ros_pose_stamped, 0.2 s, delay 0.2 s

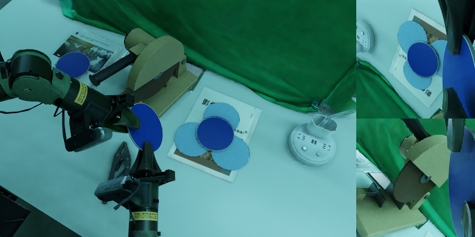R 282 -86 237, 86 51 4, 39 -69 61, 3. L 297 -41 286, 31 -52 -80, -40 69 -61, 25. Camera 106 -265 829, 41 23 -88, 50 -87 1
right_pose: {position: {x: 0.2815, y: -0.0856, z: 0.2371}, orientation: {x: 0.574, y: 0.390, z: 0.719, w: 0.042}}
right_gripper: {position: 0.0030}
left_pose: {position: {x: 0.2967, y: -0.0413, z: 0.2860}, orientation: {x: -0.247, y: 0.915, z: -0.308, w: 0.085}}
left_gripper: {position: 0.0248}

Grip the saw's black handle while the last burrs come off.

right_pose: {position: {x: 0.2857, y: -0.0855, z: 0.2380}, orientation: {x: 0.584, y: 0.375, z: 0.719, w: 0.032}}
right_gripper: {position: 0.0000}
left_pose: {position: {x: 0.3111, y: 0.0041, z: 0.3130}, orientation: {x: -0.472, y: 0.821, z: -0.315, w: 0.064}}
left_gripper: {position: 0.0524}
